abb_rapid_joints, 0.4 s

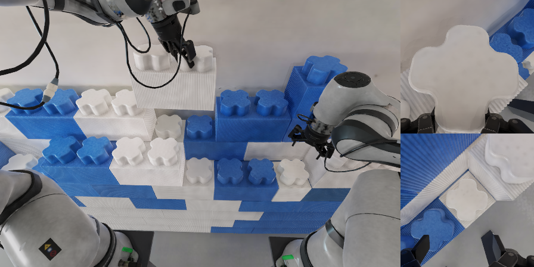R joints 60 -67 -81 -162 -84 111 85, 357 -373 998, 13 -11 -99, -65 -76 0, 89. L joints -34 -13 14 -124 -10 128 25, 524 86 1270, 22 -29 -93, -65 -75 8, 57. Camera -106 2 1603, 67 4 -74, 4 -100 -2
T_ROB_R: MoveAbsJ [60.1,-66.9,-80.6,-162.2,-83.5,110.7,84.9], vmax, fine, tool0;
T_ROB_R: g_MoveTo 89.5;
T_ROB_L: MoveAbsJ [-33.9,-13.0,14.2,-123.6,-10.0,128.0,25.4], vmax, fine, tool0;
T_ROB_L: g_MoveTo 56.9;

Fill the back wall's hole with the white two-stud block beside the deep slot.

T_ROB_R: g_MoveTo 89.6;
T_ROB_L: MoveAbsJ [-34.2,-20.0,13.7,-128.9,-10.6,133.3,26.5], vmax, fine, tool0;
T_ROB_L: g_MoveTo 16.1;
